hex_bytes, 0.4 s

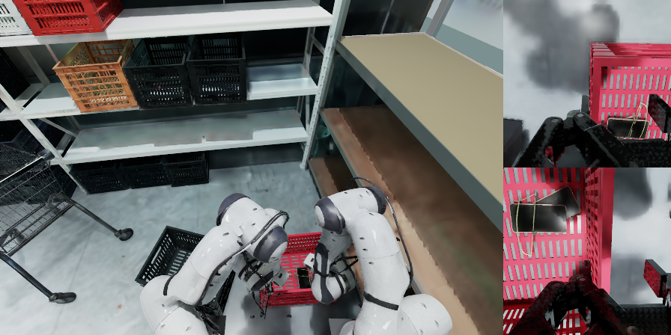R 308 1283 377, 0 100 -9, 8 -9 -99, 58. L 60 1243 379, -1 100 -1, -12 1 99, 64. Camera 1607, -1 73 68, 100 1 0

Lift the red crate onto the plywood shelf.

80080080080080080056375A7639047F27D5845448
